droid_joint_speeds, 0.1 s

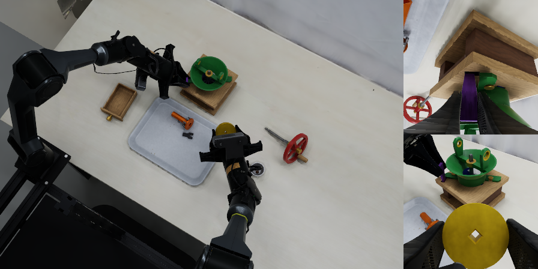R joints 13 83 -27 -54 -34 34, 321 -125 167, 64 61 -47, 68 -73 0, 56. L joints -18 113 -69 -58 34 -90, 409 70 110, 31 -59 -75, 89 46 -1, 15. Camera -31 -272 1307, 26 17 -95, 54 -84 0

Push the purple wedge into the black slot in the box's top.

[0.00, 0.00, 0.00, 0.00, 0.00, 0.00, 0.54, 0.05, -0.09, -0.04, 0.13, 0.12, -0.13, 1.00]
